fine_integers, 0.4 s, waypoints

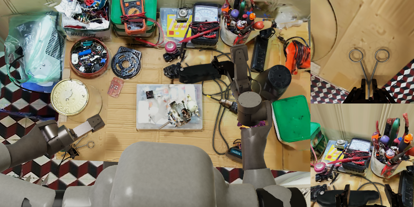R 475 -235 180, 81 12 -57, 16 -99 2, 70. L 195 305 20, 0 0 -100, -84 -55 0, 13. Camera 33 11 1409, 23 0 -97, -1 -100 0
47527,-23537,17997,-27276,-2342,-14263,7020,19464,30494,2029,-27626,14927,73,1268

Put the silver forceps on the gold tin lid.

47528,-23537,17997,-27276,-2342,-14263,7020,19791,30367,4895,-27652,14907,-64,0
